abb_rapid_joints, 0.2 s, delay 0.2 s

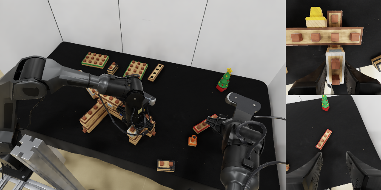R joints -6 48 -32 -3 36 4, 233 -346 225, 66 -11 -75, -17 -99 0, 47. L joints -62 119 -89 3 64 -47, 207 -46 93, -1 1 -100, -25 -97 -1, 31. Camera -133 -193 736, 60 20 -77, 32 -95 0
T_ROB_R: MoveAbsJ [-6.4,47.9,-31.6,-3.2,36.2,3.5], vmax, fine, tool0;
T_ROB_R: g_MoveTo 46.6;
T_ROB_L: MoveAbsJ [-61.9,119.3,-88.7,2.8,63.5,-47.1], vmax, fine, tool0;
T_ROB_L: g_MoveTo 31.0;

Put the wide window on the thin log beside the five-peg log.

T_ROB_R: MoveAbsJ [-6.4,47.9,-31.6,-3.1,36.2,3.3], vmax, fine, tool0;
T_ROB_R: g_MoveTo 47.1;
T_ROB_L: MoveAbsJ [-61.4,119.7,-89.3,2.7,63.0,-46.2], vmax, fine, tool0;
T_ROB_L: g_MoveTo 0.0;
